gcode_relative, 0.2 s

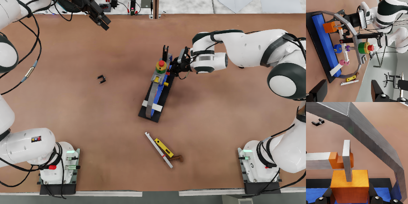R 505 -58 87, 27 74 -61, 94 -35 0, 49. L 556 243 375, -52 -71 -48, -35 -33 87, 70. Camera -88 36 1046, 36 0 -93, -1 -100 0

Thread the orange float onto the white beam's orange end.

T1 G91 G1 X-1.8 Y0.5 Z0.0 A0.0 B0.0 C0.0 S9.4
T2 G91 G1 X0.0 Y0.0 Z0.0 A0.0 B0.0 C0.0 S70.4
